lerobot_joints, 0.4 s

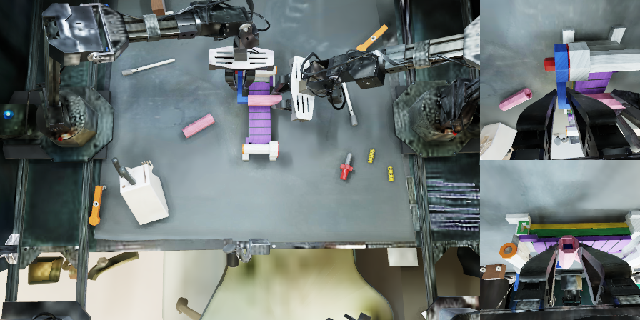R joints -9 2 38 10 20 164, 43 -58 65, 1 49 -87, -100 0 0, 24. L joints 17 26 -6 -14 74 -68, 77 32 72, -25 1 -97, -3 -100 0, 11. Camera -291 28 1039, 18 1 -98, -1 -100 -1
{"right_j1.pos": -8.7, "right_j2.pos": 1.5, "right_j3.pos": 37.7, "right_j4.pos": 10.1, "right_j5.pos": 20.4, "right_j6.pos": 164.1, "right_grip.pos": 39, "left_j1.pos": 17.3, "left_j2.pos": 25.8, "left_j3.pos": -5.7, "left_j4.pos": -14.0, "left_j5.pos": 73.7, "left_j6.pos": -67.7, "left_grip.pos": 18}

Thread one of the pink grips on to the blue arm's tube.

{"right_j1.pos": -8.5, "right_j2.pos": 2.5, "right_j3.pos": 36.0, "right_j4.pos": 9.7, "right_j5.pos": 20.9, "right_j6.pos": 164.6, "right_grip.pos": 0, "left_j1.pos": 17.3, "left_j2.pos": 25.8, "left_j3.pos": -5.7, "left_j4.pos": -14.0, "left_j5.pos": 73.7, "left_j6.pos": -67.7, "left_grip.pos": 0}
